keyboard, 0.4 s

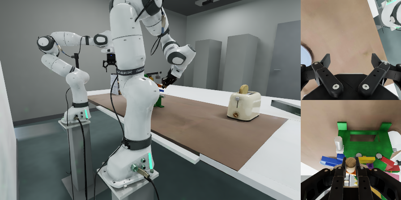R 105 149 1137, -40 75 53, -79 1 -62, 20. L -348 56 1412, -1 100 0, -97 0 -25, 87. Camera 327, 0 22 98, 100 0 0

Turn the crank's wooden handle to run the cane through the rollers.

R> a6 r28 s5 x20
